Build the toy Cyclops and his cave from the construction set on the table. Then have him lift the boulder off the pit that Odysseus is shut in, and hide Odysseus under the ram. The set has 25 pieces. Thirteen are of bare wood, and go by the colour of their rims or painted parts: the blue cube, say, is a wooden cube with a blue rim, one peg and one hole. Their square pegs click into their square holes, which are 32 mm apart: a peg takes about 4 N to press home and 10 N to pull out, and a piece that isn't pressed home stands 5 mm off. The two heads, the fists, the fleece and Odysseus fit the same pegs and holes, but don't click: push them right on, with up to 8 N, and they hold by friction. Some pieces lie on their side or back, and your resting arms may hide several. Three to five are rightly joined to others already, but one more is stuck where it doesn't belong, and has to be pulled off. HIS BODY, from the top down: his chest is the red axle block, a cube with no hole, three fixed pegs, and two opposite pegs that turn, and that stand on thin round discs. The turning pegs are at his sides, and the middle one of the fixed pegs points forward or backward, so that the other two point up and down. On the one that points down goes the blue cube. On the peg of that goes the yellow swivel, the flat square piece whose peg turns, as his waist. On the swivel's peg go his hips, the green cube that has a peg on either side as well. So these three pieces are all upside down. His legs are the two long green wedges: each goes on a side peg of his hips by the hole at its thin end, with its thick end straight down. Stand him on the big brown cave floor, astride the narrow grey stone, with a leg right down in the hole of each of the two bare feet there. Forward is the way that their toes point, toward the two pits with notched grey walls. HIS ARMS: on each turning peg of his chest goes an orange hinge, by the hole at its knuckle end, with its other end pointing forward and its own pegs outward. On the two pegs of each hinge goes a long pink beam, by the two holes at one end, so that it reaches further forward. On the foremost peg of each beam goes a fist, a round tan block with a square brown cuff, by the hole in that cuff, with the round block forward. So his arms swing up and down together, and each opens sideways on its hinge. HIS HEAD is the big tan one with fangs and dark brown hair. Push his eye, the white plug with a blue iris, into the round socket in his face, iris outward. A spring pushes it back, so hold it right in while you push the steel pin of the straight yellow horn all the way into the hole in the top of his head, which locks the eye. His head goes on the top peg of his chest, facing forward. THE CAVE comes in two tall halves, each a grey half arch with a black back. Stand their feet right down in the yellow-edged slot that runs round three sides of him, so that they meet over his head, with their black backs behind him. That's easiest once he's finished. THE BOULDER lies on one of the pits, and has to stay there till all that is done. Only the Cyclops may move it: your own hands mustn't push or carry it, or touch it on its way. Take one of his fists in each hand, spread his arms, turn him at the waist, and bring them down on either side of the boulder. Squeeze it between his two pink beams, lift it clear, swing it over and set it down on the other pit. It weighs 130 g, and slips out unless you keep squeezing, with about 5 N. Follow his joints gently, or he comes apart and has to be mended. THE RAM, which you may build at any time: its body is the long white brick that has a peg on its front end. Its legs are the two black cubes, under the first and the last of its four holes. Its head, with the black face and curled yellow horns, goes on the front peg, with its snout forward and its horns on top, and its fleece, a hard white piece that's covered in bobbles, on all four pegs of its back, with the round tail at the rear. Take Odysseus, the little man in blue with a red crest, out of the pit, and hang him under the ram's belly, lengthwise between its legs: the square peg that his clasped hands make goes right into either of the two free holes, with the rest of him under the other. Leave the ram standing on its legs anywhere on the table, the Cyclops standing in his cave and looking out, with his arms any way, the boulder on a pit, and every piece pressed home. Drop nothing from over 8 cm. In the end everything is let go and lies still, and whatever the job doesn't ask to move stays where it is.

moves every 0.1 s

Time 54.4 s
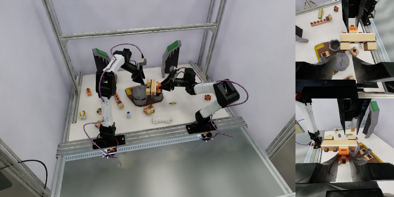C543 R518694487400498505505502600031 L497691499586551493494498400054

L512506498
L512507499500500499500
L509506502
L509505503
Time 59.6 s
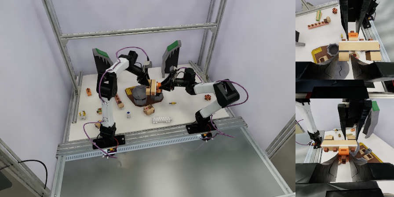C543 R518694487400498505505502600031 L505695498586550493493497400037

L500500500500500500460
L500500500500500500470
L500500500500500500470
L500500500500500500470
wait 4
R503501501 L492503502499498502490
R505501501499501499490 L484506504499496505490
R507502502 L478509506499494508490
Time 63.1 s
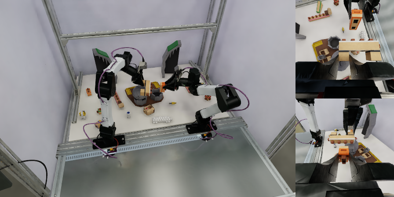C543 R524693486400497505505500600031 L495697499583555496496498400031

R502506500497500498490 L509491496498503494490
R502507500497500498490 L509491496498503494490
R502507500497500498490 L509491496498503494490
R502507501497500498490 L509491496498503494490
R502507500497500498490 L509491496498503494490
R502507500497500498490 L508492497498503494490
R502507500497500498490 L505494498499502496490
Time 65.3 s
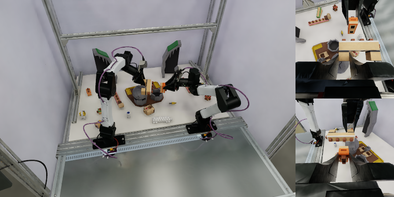C543 R525694486400498505505503600031 L498694498586551493494497400031

hold
hold
hold
hold
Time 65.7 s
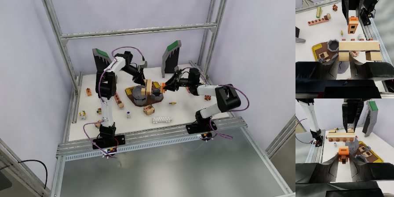C543 R525694486400498505505503600031 L498695498586551493494497400031

hold
hold
R506503504498502498490
R512505508495504497490
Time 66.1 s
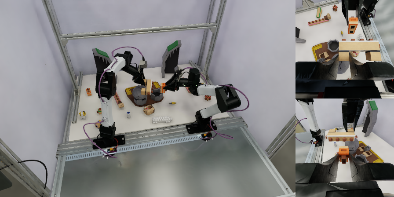C543 R526695487400500506506503600031 L498695498586551493493497400031

R515508513492507494490
R514508514491509493490
R511507516489510491490
R510505520489512489490
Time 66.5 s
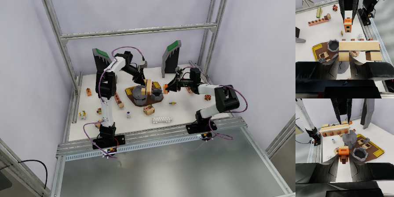C543 R530699491401508514515514598031 L498695498586551493493497400031

R511507524487514488490
R513512526486516486490
R514518527483517485490
R514519527483517485490
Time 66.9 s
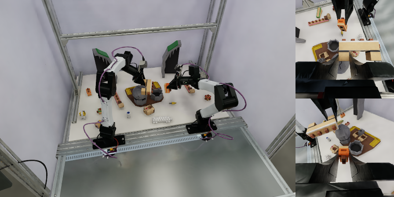C543 R533703498406524525531525592031 L498695498586551493493497400031

R515517527483517485490
R515516527484517485490
R515515527485517485490
R515514527485517485490
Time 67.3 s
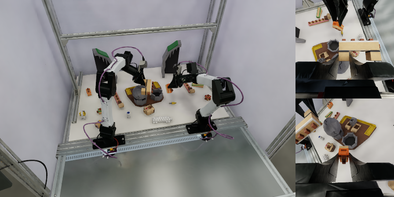C543 R536709505416543533549534581031 L498695498586551493493497400031

R516514526485518485490
R516513526484518485490
R515513526484518485490
R515512526483518486490
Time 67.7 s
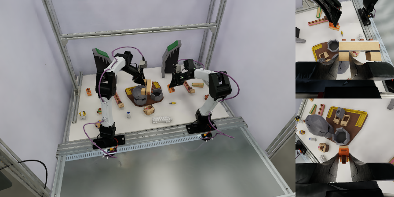C543 R540715513429561536565536567031 L498695498586551493493497400031

R515512525483519486490
R515512524483519486490
R515512524484519486490
R515512524484519486490
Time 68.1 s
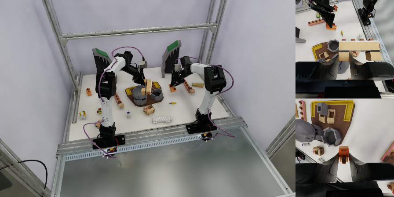C543 R544721520445576535579535550031 L498695498586551493493497400031

R515512523483520486490
R516511523483520486490
R516511523483520486490
R517512521483520485490
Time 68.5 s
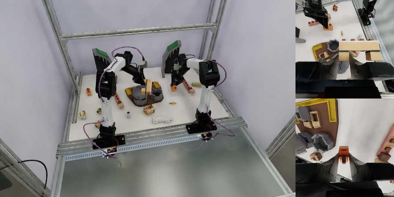C543 R547726528461588528590529532031 L498695498586551493493497400031

R518512520483520485490
R518512519483520485490
R518512518483520485490
R518512517483520484490
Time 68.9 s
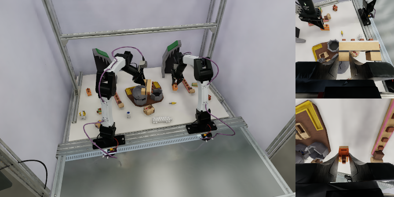C543 R551731537478596519597520513031 L498695498586551493493497400031

R518512514483519485490
R517511510484518485490
R514506502488514489490
R512506499490512490490
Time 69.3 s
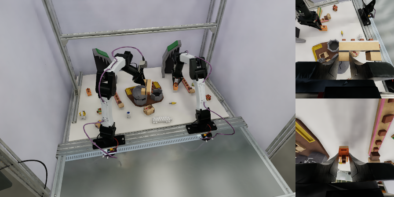C543 R554737542490599508600510499031 L498695498586551493493497400031

R510505497492510492490
R508505501494508493490
R507508501496507495490
R506507499497506495490
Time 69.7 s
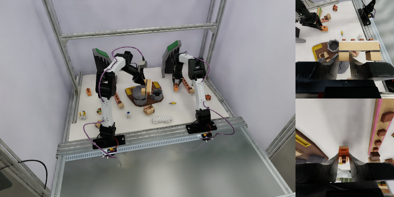C543 R555740543495600504600505494031 L498695498586551493493497400031

R505506500498505496490
R504506500498504496490
R503508500498504497490
R503507501499504497490
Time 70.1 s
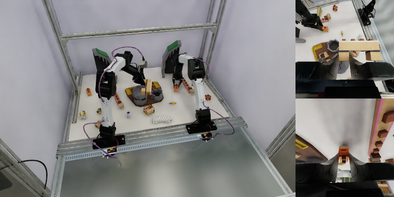C543 R556742542496600502600504493031 L498695498586551493493497400031

R503504501500504497490
R503501501500504497490
R503501500500504497490
R503501500499503498490
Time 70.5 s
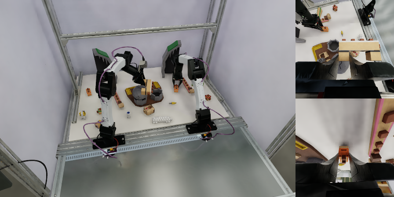C543 R556742542497600502600503492031 L498695498586551493493497400031

R503501500499503498490
R503501500499503498490
R502501499499503498490
R502501499500503498490
R501503499500503498490
R500506499500502498490
R500508498499502498490
R500507497499502498490
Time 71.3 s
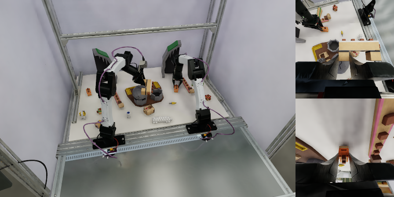C543 R556743543496600503600504492031 L498695498586551493493497400031

R500505497499502497490
R501505496498502497490
R501504496498502497490
R501504496498502497490
R501503497498502497490
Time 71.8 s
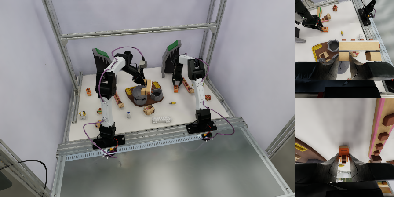C543 R556744543497600503600504491031 L498695498586551493493497400031

R501503497499502498490
R501502497499502498490
R500502498499502498490
R500502497499502498490
R500502497499502498490
R501502497499502498490
R501502497499502498490
R501502497499502498490
R500502497499502498490
R500502497499502498518
R501502497499502498518
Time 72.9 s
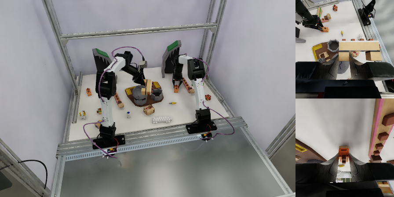C543 R556744543497600503600503491039 L498695498586551493493497400031

R501502497499502498517
R501502497
R501502497
R501502497
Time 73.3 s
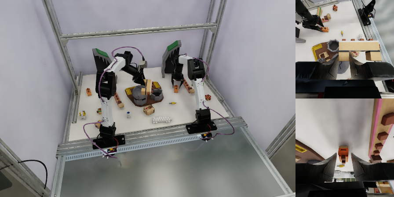C543 R556744543498600503599502490048 L498695498586551493493497400031

R501502497
R501501497
R501501498
hold
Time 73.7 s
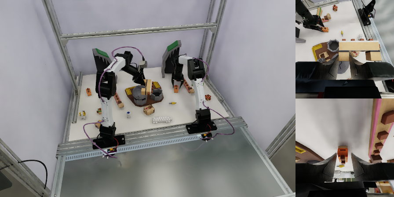C543 R557744543499600502599502489048 L498695498586551493493497400031

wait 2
R500490499 L497500500504500501490
R500480499 L494500500508499502490
R498471498499501501500 L496500499513498503490
R496463498500502503500 L499499499518497504490
R491461494499505506505 L503495502525495505490
